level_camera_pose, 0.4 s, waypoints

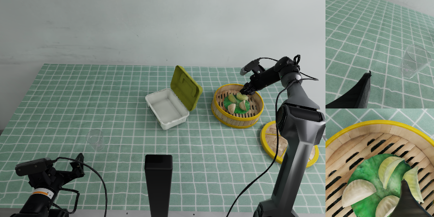R 369 643 667, -29 87 40, 75 -6 66, 34. L -306 609 304, -2 39 92, 97 -22 11, 100. Camera 739, 0 76 65, 100 -1 0
R592661417471587540575494566034 L423652326498539592597478511100

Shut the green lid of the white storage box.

R594654415472586543574491566034
